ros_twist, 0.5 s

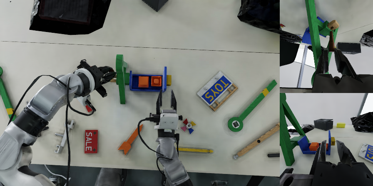R 337 -41 73, 100 6 1, 6 -100 0, 25. L 372 125 117, 53 -53 -66, 65 75 -8, 13. Camera 145 19 834, 24 2 -97, 10 -100 0

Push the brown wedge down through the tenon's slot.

right_twist: {linear: {x: 0.010, y: 0.002, z: 0.000}, angular: {x: 0.01, y: 0.00, z: -0.01}}
right_gripper: {position: 0.026}
left_twist: {linear: {x: -0.001, y: -0.002, z: 0.001}, angular: {x: -0.01, y: 0.00, z: 0.00}}
left_gripper: {position: 0.000}
